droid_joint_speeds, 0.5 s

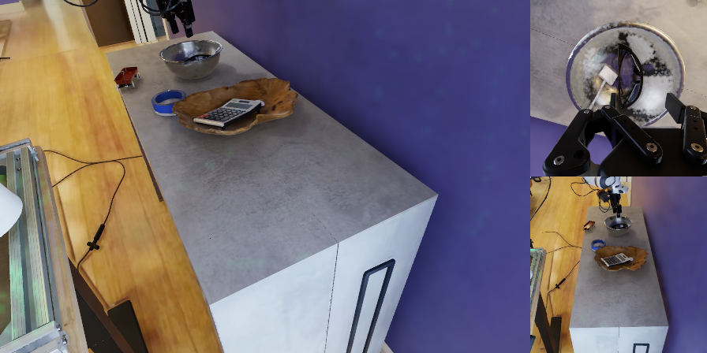R joints 56 49 -16 -80 10 133 24, 546 518 126, 10 2 -100, -26 96 -1, 69. Camera 206 -532 432, 38 67 -64, 84 -53 -6

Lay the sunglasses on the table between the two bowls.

[-0.05, 0.13, 0.04, -0.01, 0.02, 0.15, -0.12, 0.22]
